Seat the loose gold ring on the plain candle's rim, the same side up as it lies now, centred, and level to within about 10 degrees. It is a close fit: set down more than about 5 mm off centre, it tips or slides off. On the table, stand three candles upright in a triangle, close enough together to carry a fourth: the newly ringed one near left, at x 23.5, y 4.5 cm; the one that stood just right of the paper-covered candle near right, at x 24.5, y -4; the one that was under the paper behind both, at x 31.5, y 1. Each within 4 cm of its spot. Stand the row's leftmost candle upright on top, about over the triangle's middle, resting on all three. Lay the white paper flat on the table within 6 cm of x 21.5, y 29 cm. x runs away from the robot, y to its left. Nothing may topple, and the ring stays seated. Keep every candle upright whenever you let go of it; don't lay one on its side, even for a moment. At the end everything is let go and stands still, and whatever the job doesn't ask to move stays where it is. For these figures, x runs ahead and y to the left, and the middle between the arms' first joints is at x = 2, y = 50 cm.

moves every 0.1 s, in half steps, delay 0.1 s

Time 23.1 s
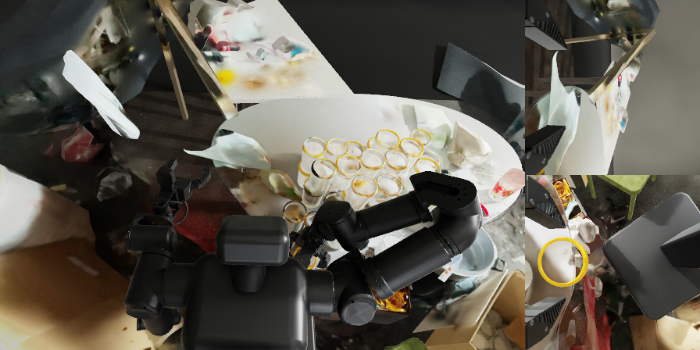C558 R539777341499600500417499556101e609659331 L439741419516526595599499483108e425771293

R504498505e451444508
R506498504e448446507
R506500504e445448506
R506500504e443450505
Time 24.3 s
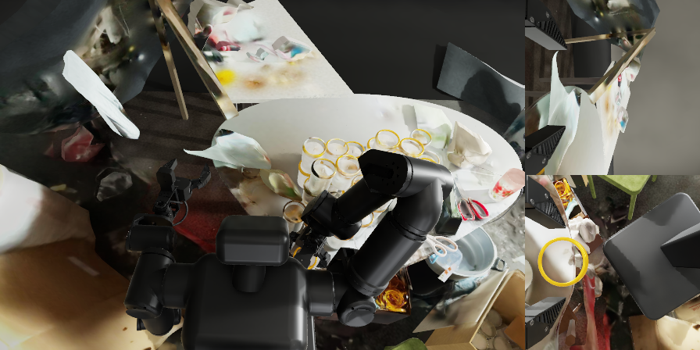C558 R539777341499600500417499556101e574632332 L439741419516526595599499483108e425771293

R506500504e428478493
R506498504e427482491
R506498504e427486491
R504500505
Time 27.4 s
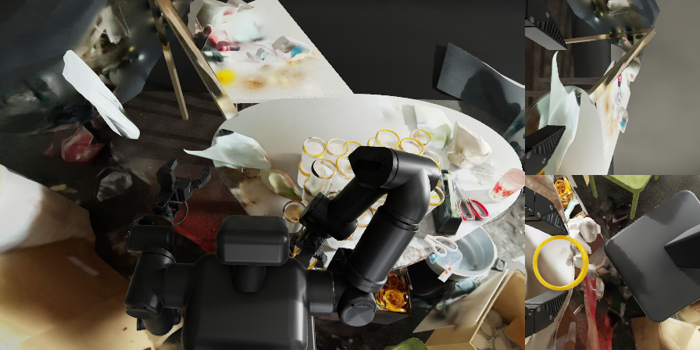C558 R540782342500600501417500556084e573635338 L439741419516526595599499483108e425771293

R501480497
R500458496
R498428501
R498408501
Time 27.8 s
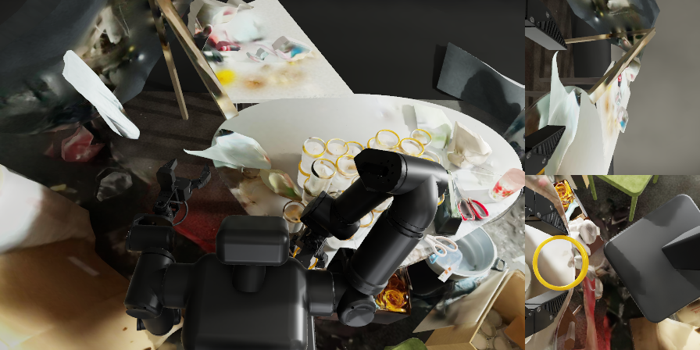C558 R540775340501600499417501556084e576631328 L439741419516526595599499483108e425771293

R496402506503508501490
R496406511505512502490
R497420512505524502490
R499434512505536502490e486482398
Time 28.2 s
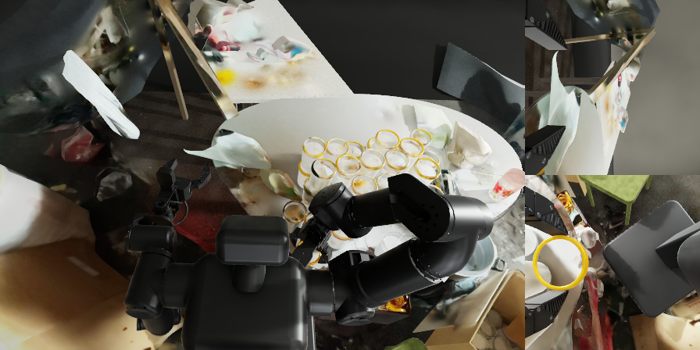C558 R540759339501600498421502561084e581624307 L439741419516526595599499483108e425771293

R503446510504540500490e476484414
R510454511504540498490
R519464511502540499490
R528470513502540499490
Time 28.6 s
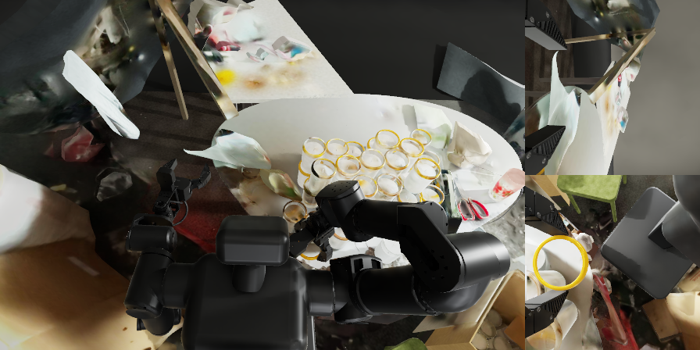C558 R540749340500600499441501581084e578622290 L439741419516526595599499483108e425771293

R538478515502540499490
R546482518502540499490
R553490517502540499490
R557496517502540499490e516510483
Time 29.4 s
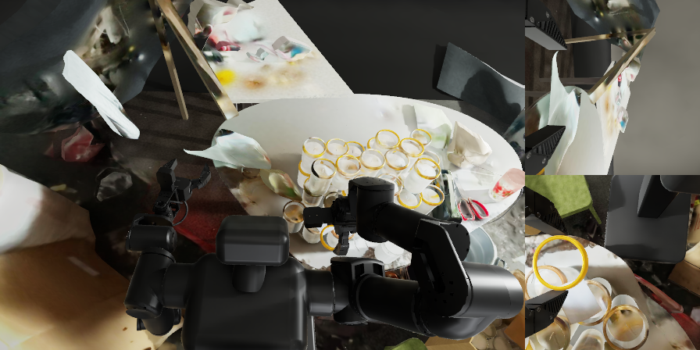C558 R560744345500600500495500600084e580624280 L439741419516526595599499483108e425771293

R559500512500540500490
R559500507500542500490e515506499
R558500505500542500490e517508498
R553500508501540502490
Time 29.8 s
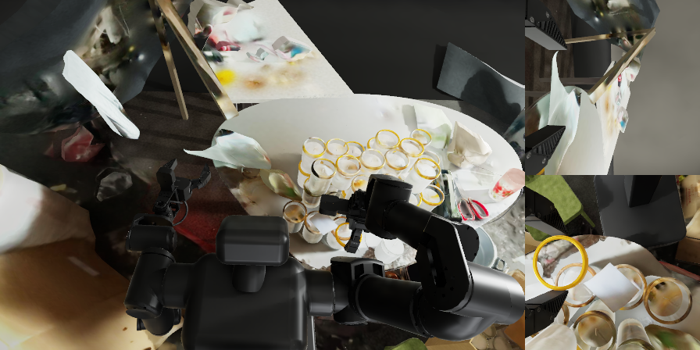C558 R572744347500600500523500597084e580624279 L439741419516526595599499483108e425771293

R555500504500542500490
R555502500499542498490
R562500499499540498490e516506501
R567500496500538500490e526512499
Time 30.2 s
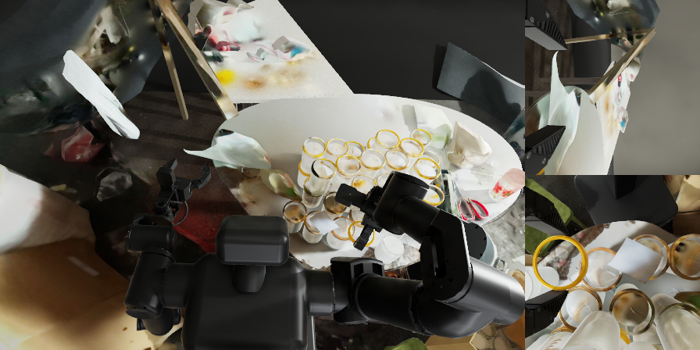C558 R583744348501600500550500586084e581624280 L439741419516526595599499483108e425771293

R564500498501538502490
R564500496501542502490
R562502495500542500490
R556502493500542500490
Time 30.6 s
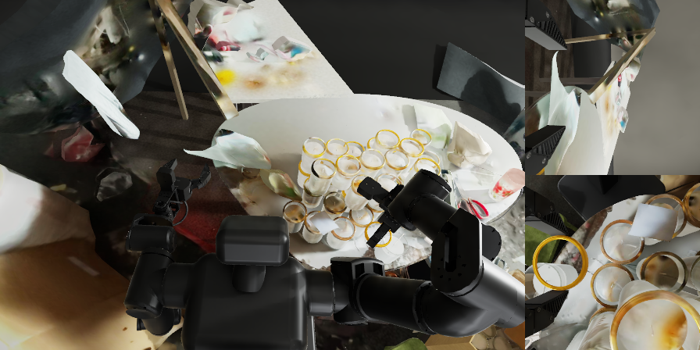C558 R595744348500600500572500569084e584625281 L439741419516526595599499483108e425771293

R549500492497540499490
R546500489497540499490e509502514
R542508491499538498490e515506513
R531514491501534502490
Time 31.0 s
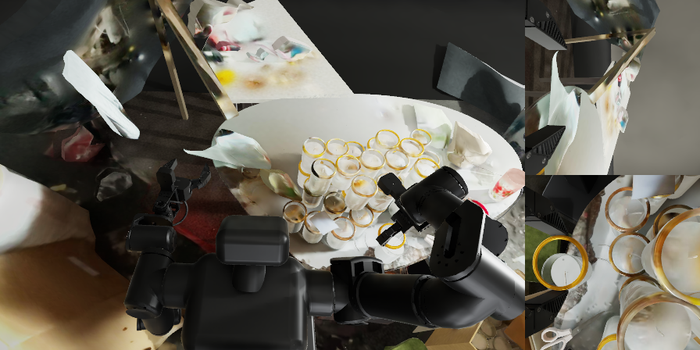C558 R605744346501600500589500546084e584625284 L439741419516526595599499483108e425771293

R522512491498526501490
R515514495498520501490
R509516496500516500490
R506516495500514500490
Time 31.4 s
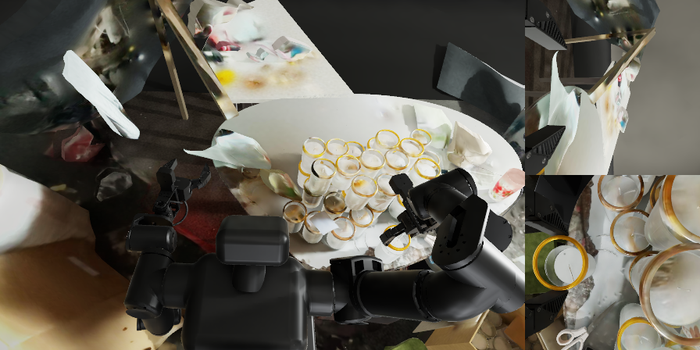C558 R609747346500600500596500528084e586625287 L439741419516526595599499483108e425771293

R505512496498512501490
R504508498498506501490
R504508498500506500490
R503510496500508500490
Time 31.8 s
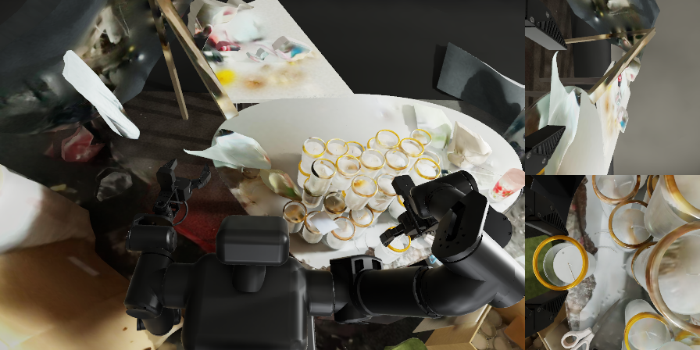C558 R610749345500600500597500523084e587626289 L439741419516526595599499483108e425771293

R500512496498508501490
R501512497498508501490
R502508499e510506502
Re508504498
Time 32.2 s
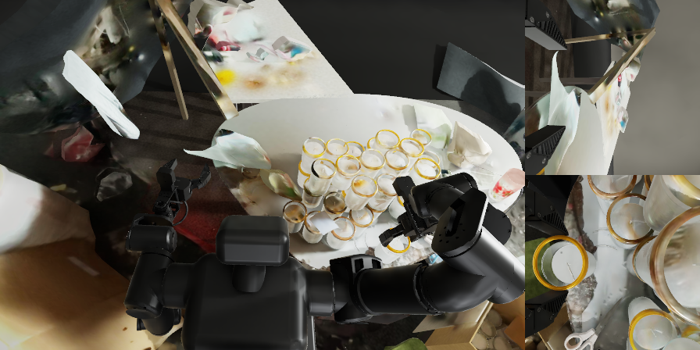C558 R610751345500600500598500519084e587626290 L439741419516526595599499483108e425771293

hold
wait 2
R502500499
R503504496
R503508496
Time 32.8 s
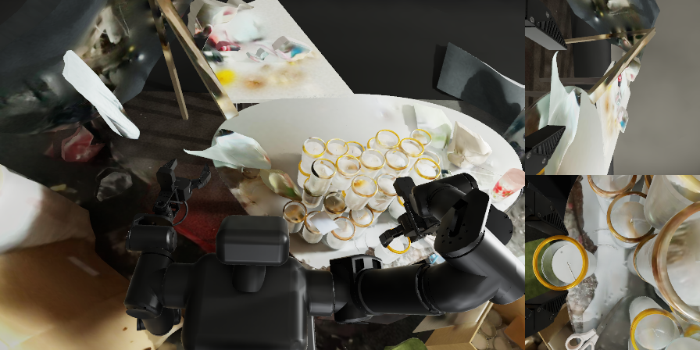C558 R610751345500600500598500518084e588626290 L439741419516526595599499483108e425771293

R500510496
R500510496
R500512496
R500512496
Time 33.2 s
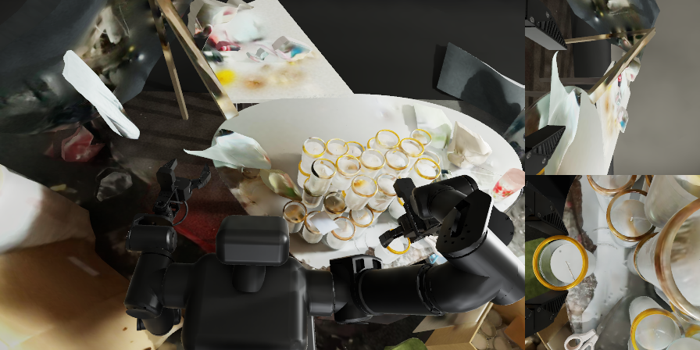C558 R611752345500600500598500518084e589627290 L439741419516526595599499483108e425771293

R500512496
R500512496
R500512496
R500514496
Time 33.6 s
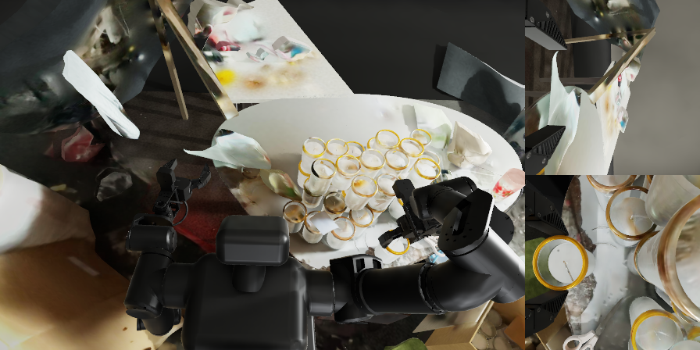C558 R611754345500600500598500518084e590627291 L439741419516526595599499483108e425771293

R500500500
R500500500
hold
hold
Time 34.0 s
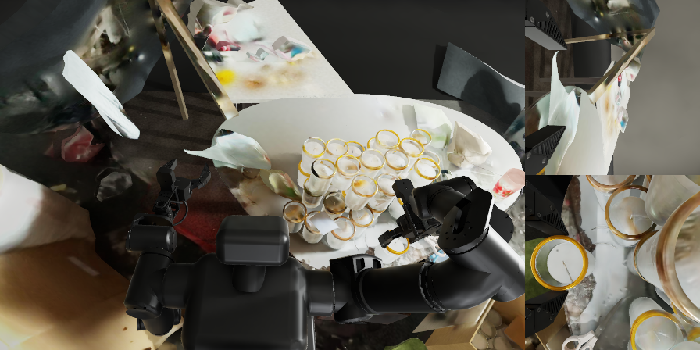C558 R611754345500600500598500518084e591628292 L439741419516526595599499483108e425771293

R498500496
R498498492
R498498492
R499498494
R500500496
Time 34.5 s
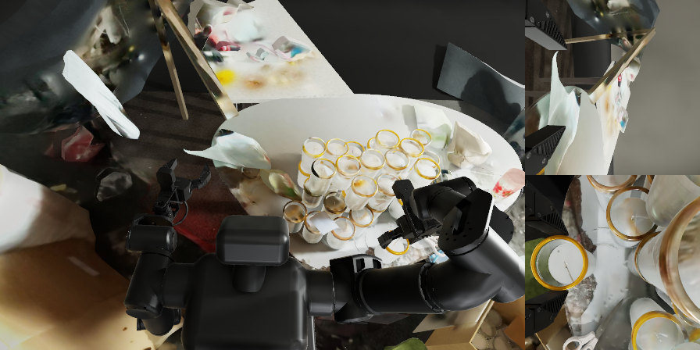C558 R610754345500600500598500518084e590627291 L439741419516526595599499483108e425771293

R500502496
R501504497
R501506497
R501508497
R500508496
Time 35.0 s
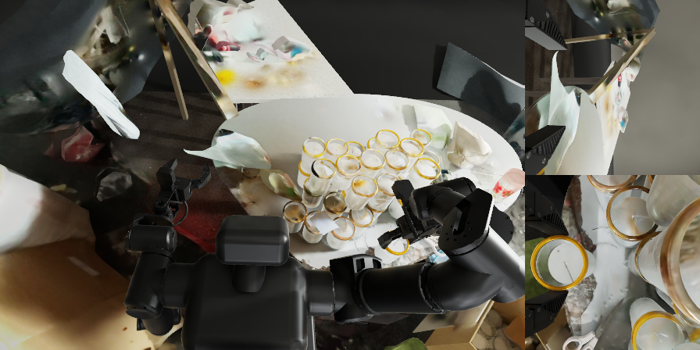C558 R610755345500600500598500518084e591628291 L439741419516526595599499483108e425771293

R500508496
R500508496
R500508496
R500500500
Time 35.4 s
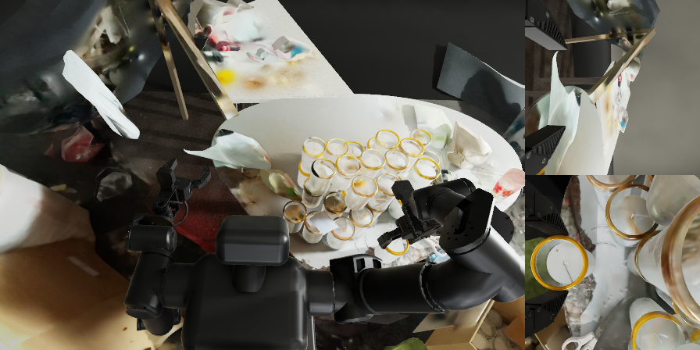C558 R611755345500600501598500518084e591628291 L439741419516526595599499483108e425771293

R500500500500500500490
hold
hold
hold
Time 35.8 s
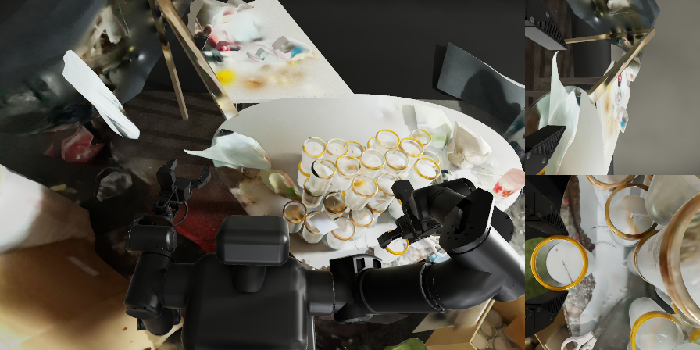C558 R611755345500600501598500518084e591628291 L439741419516526595599499483108e425771293

hold
R500500496
R499500494
R499502494
R500502496
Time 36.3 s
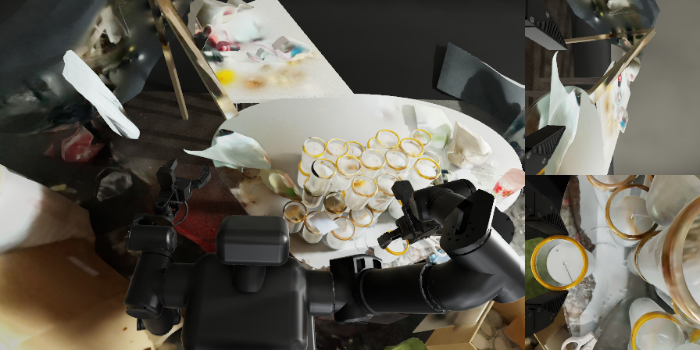C558 R610755345500600501598500518084e591628291 L439741419516526595599499483108e425771293

R501504497
R501504497
R500504496
R500504496
R500504496
R500504496
R500504496
R500504496
R500504496
R500504496
R500504496
R500504496
R500504496498500501514
R500504496498500501513
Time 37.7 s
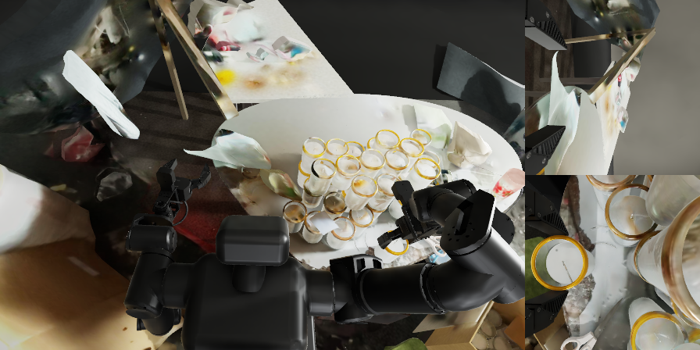C558 R610756345500600501598500518085e591628291 L439741419516526595599499483108e425771293

R500502496498500501511
R503502496499500498505
R503502496
hold
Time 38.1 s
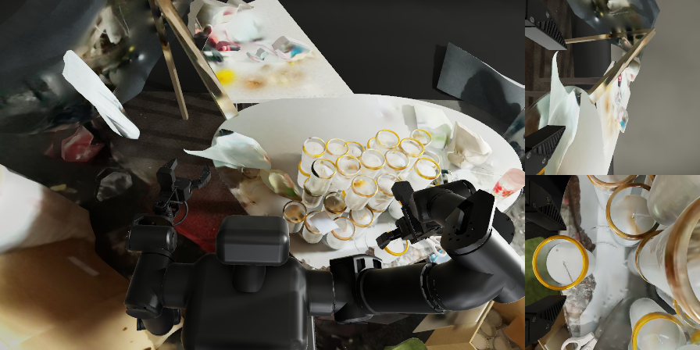C558 R611756345500600501598500518097e591628291 L439741419516526595599499483108e425771293

hold
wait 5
R500480500
R500462500
R494454512502498499500
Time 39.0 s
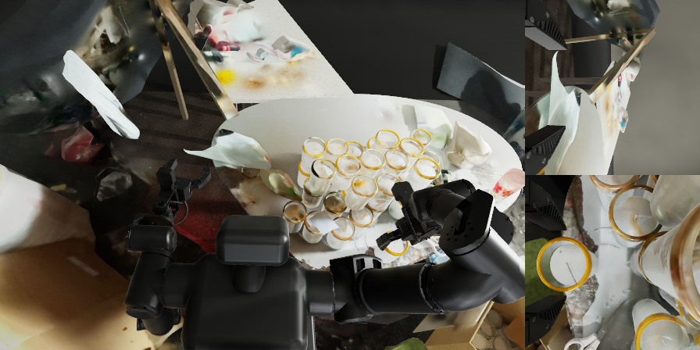C558 R610754343500600500598500518097e590627291 L439741419516526595599499483108e425771293

R484458517502494499500
R467462523503490496500
R454466529503486496500
R441482526500482496500
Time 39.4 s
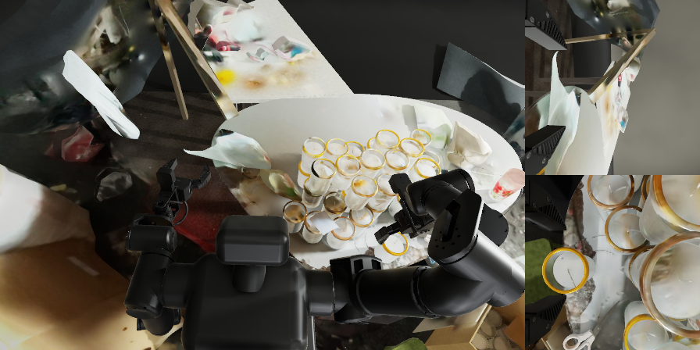C558 R605746347501600501598499522097e584624289 L439741419516526595599499483108e425771293

R437494521500480496500
R435500512501482497500e497498499
R433498508501486497500e500500496
R428498508502486499500
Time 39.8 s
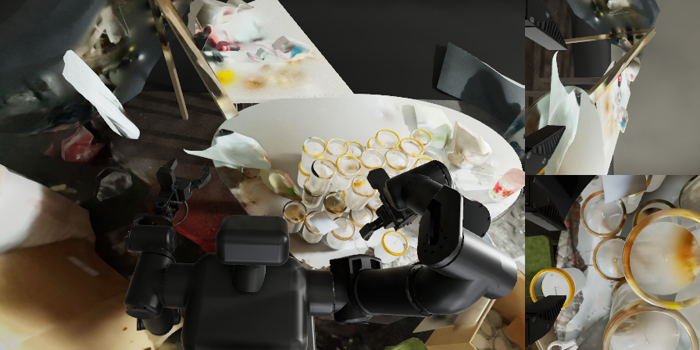C558 R593745350503600501594496533097e580623290 L439741419516526595599499483108e425771293

R430498507501486497500
R435500507501486497500
R435500509502484495500e495498513
R435500513502484495500e502500519
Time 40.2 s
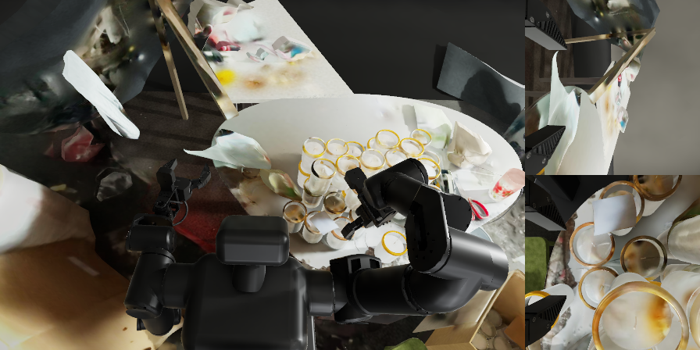C558 R579745352506600503591493541097e576621292 L439741419516526595599499483108e425771293

R429500519500482500500
R434500525501482497500
R439500530503484496500
R445500529501486497500e497502544
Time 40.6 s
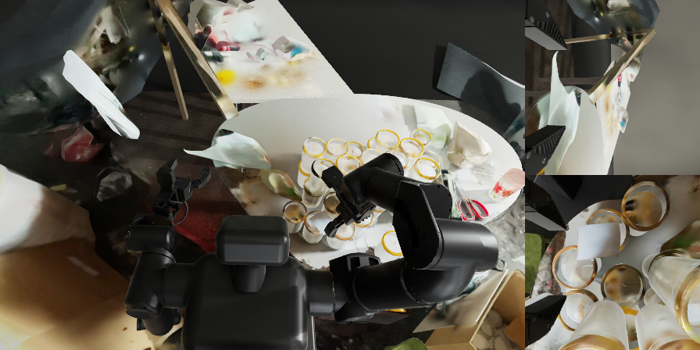C558 R567745355507600504586492550097e574621297 L439741419516526595599499483108e425771293

R453500527501490497500e510508544
R463502520500492500500
R472500516500492500500
R477500516
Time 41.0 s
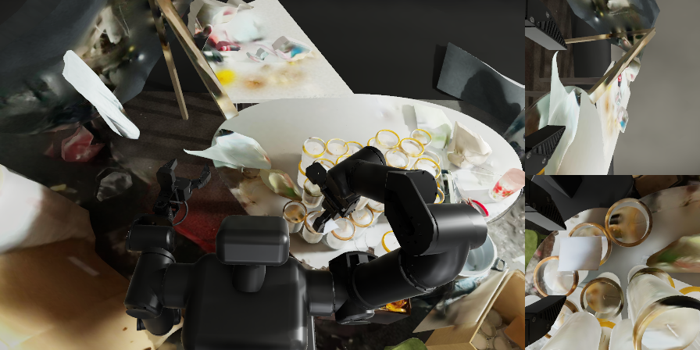C558 R559745360508600505583491555097e574621304 L439741419516526595599499483108e425771293

R478500515500496500500e514508524
R482500513500496500500e522510523
R478500510501496502500
R484500508
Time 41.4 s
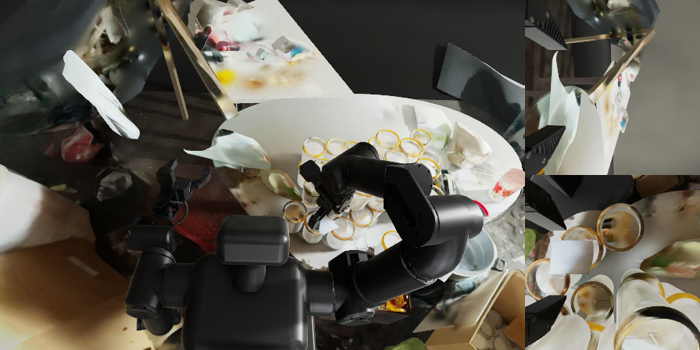C558 R555745362508600505581490558097e575622308 L439741419516526595599499483108e425771293

R488500508500496500500
R491498509e516508515
R491498509e519510515
R486500507501498502500
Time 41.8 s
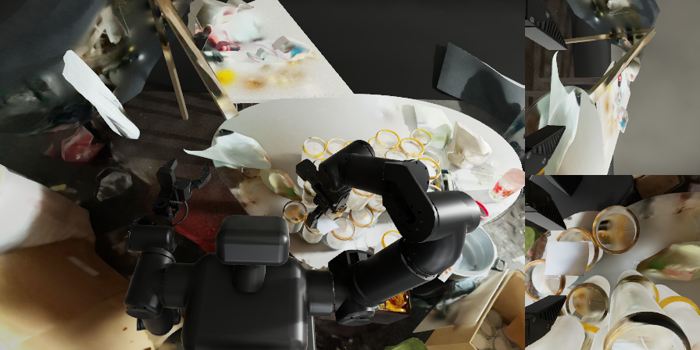C558 R553745364509599505580490559097e575623310 L439741419516526595599499483108e425771293

R489500505
R493498503
R497498504
R497498504
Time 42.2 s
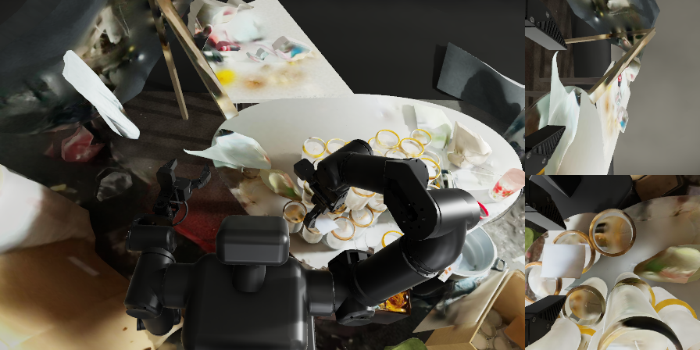C558 R552745364508599506580490559097e576623311 L439741419516526595599499483108e425771293

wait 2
R498504501500498500472
R496508502500500500472
R498510501500502500477
R500508500500502500490
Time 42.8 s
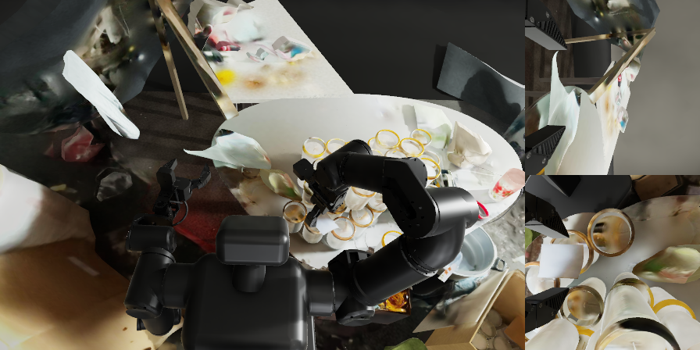C558 R551746365508599506580490559074e576623312 L439741419516526595599499483108e425771293

R502508499e516508510
R499510498e517510512
R494512496
R497510499
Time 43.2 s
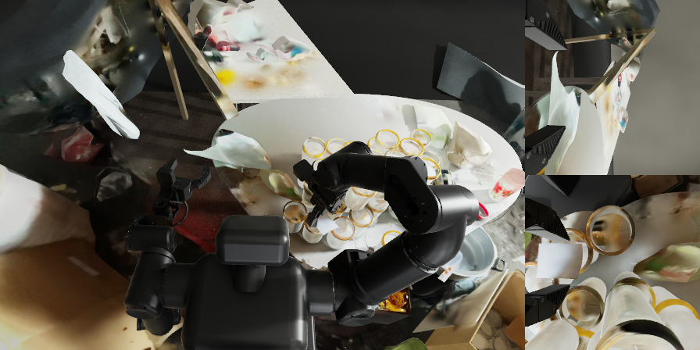C558 R552748365509599506581489558069e577624314 L439741419516526595599499483108e425771293

R499508498
R500510500
R500512500
R502508499
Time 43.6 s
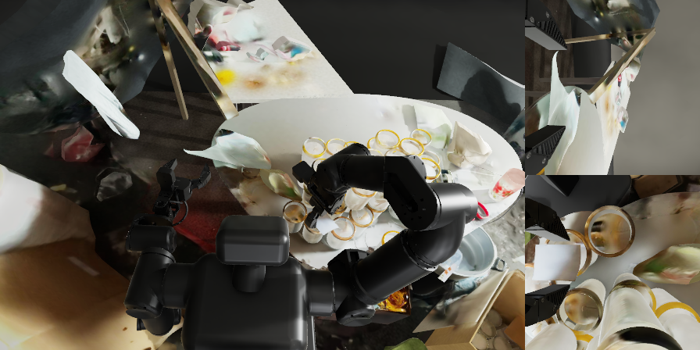C558 R551750365508599506580490558069e577625315 L439741419516526595599499483108e425771293

R502508499
R500510500
R500508500e511508510
R502508499e513508509
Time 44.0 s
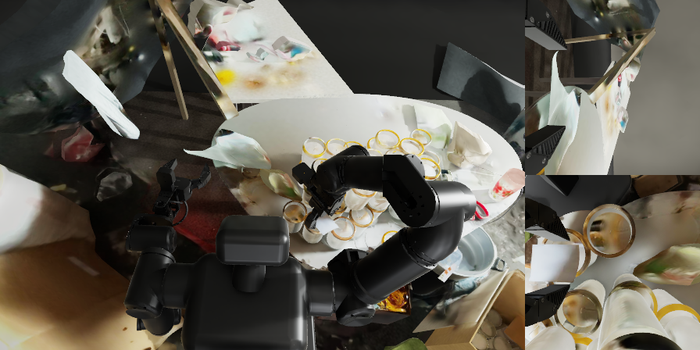C558 R551752365509599506580489558069e577625317 L439741419516526595599499483108e425771293

R497510499
R498508501
R499504498
hold
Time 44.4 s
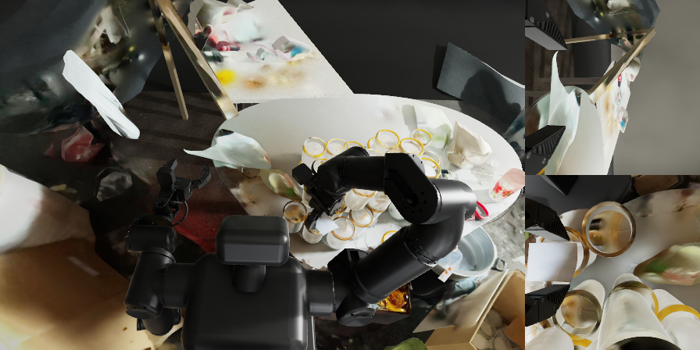C558 R551753365509599506581489558069e579626318 L439741419516526595599499483108e425771293

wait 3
R500502500500500500494
R500500500500500500494
R499500498500500500488
R501500497500500500488
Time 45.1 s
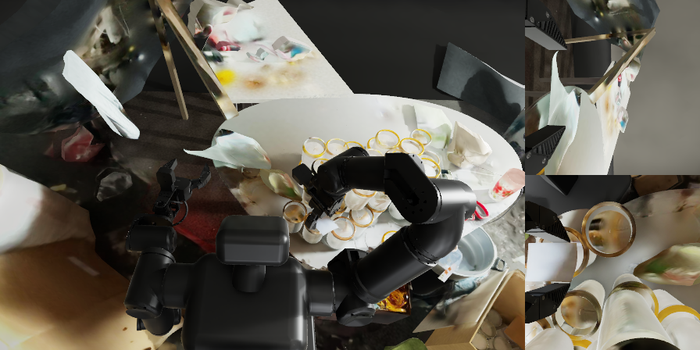C558 R551753365508599506581490558063e579626318 L439741419516526595599499483108e425771293

R500500500500500500488
R500500500500500500488
R500500500500500500494
R500500500500500500494
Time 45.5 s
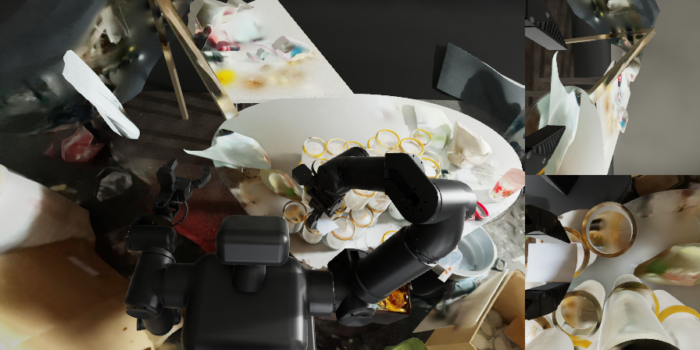C558 R551753365508599506580490558060e579626318 L439741419516526595599499483108e425771293

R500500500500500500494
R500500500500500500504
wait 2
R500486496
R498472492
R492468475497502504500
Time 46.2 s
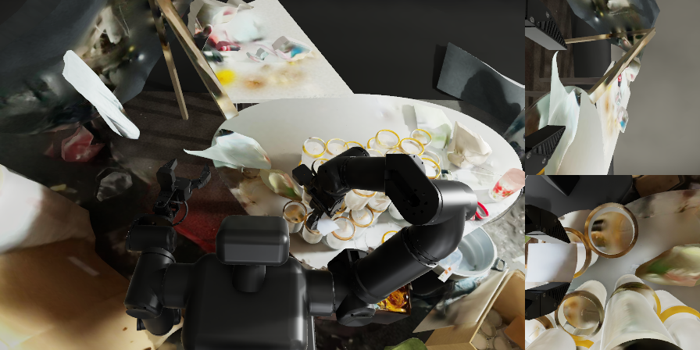C558 R552752363509599505580490559060e579626317 L439741419516526595599499483108e425771293

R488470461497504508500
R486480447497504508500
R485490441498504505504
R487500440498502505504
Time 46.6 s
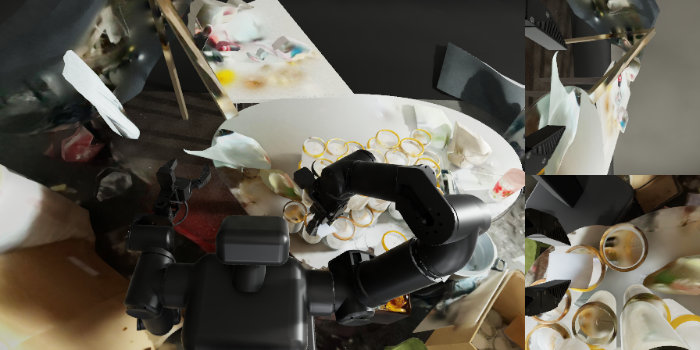C558 R549748354504600502582495557054e581625309 L439741419516526595599499483108e425771293

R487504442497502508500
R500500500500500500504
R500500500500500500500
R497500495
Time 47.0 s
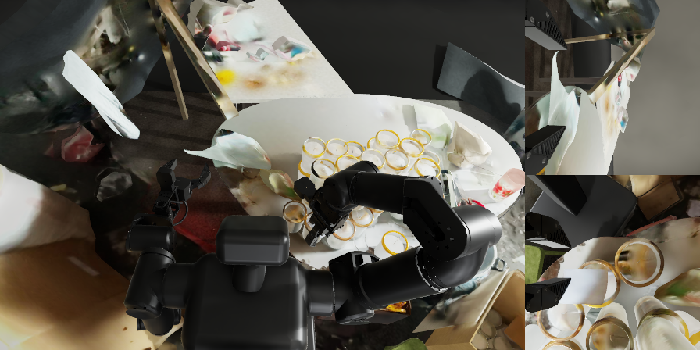C558 R547748347502600501583498556047e583624304 L439741419516526595599499483108e425771293

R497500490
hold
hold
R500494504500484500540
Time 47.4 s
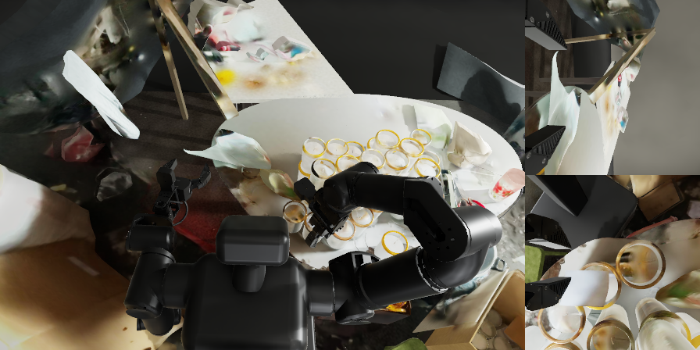C558 R547748346502600500583499556046e584625304 L439741419516526595599499483108e425771293

R501490506500470500540
R498490510501464502533
R499494512501462502515
R499496512501462502505
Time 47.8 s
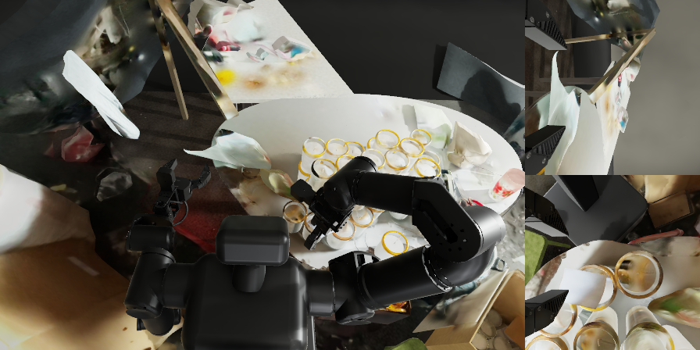C558 R548747347502600500567499575086e589628306 L439741419516526595599499483108e425771293

R497498512501462502500
R497500512501462502500
R499502512500462500500
R499502512500462500500
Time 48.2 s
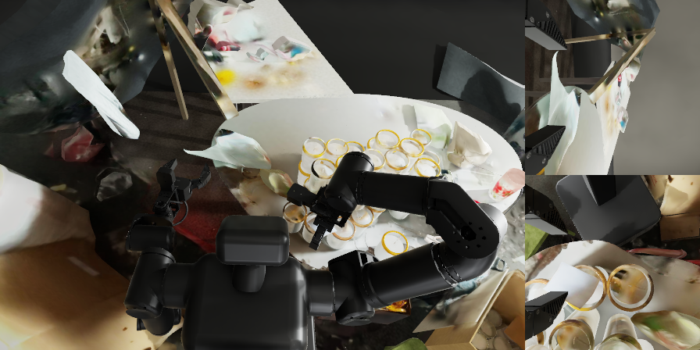C558 R548747350501600501547499588087e596633309 L439741419516526595599499483108e425771293

R499502512499462503500
R499502512499464503500
R499502512500464500500e531532509
R500502509500462500500e529530506
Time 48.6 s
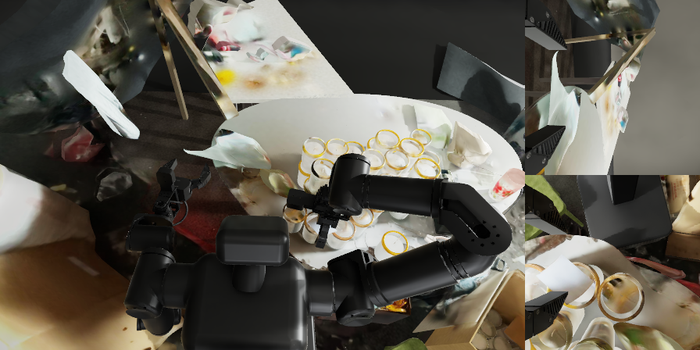C558 R549747352501600501521499598087e603640312 L439741419516526595599499483108e425771293

R500502509500462500500
R499502512501462502500
R501502511501462502500
R500504509499464503500
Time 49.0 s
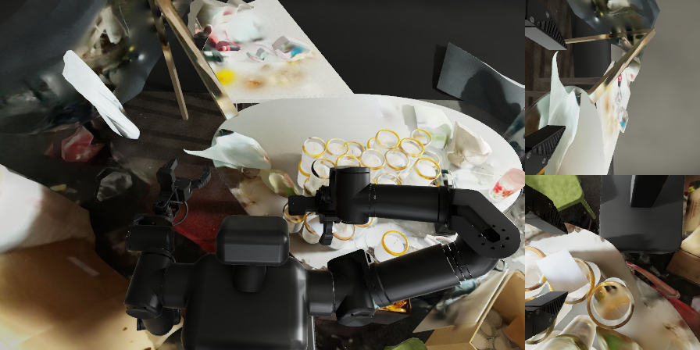C558 R549747355501600501493499600087e609647313 L439741419516526595599499483108e425771293

R502504508498464501500
R502504508498468501500
R502504508500470500500
R502502508500478500500e509508487
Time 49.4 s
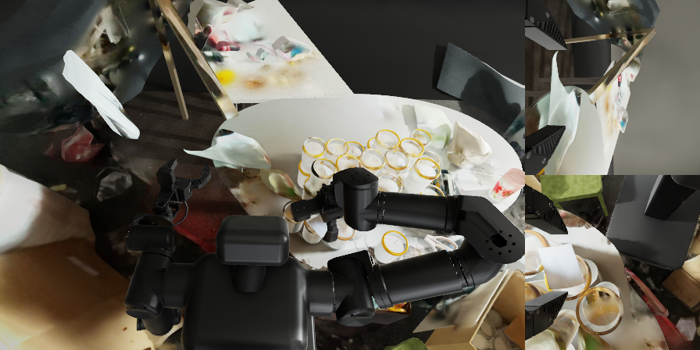C558 R550748357500600501468500595087e615654311 L439741419516526595599499483108e425771293

R503502507498478501500e506506486
R505500511500474500500
R504500509501480502500
R501500506501492502500
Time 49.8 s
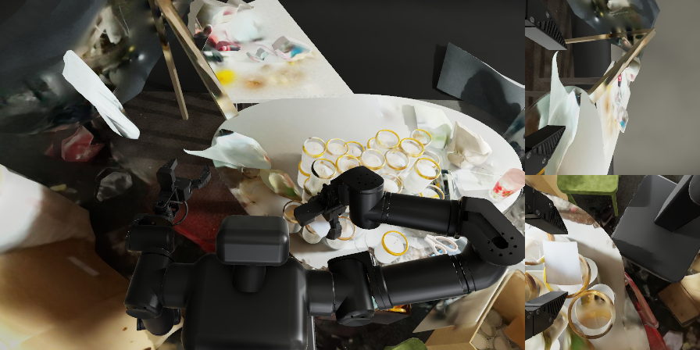C558 R550748358500600500451500587087e617656309 L439741419516526595599499483108e425771293

R500498504
hold
hold
Re486472494
Re472448487
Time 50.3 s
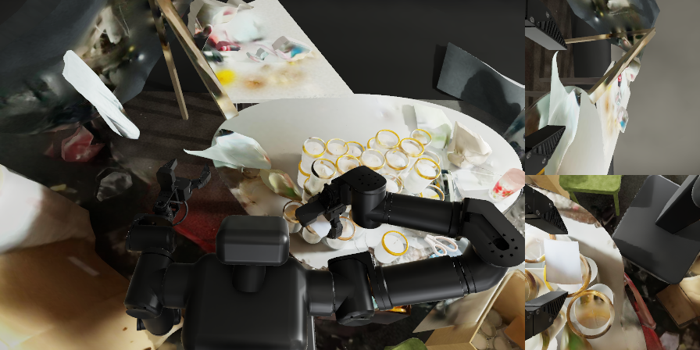C558 R550748358499600500449499586087e616655308 L439741419516526595599499483108e425771293

R506498504e461436483
R506500504e459438484
R505500502e455442486
R505498502e453444485
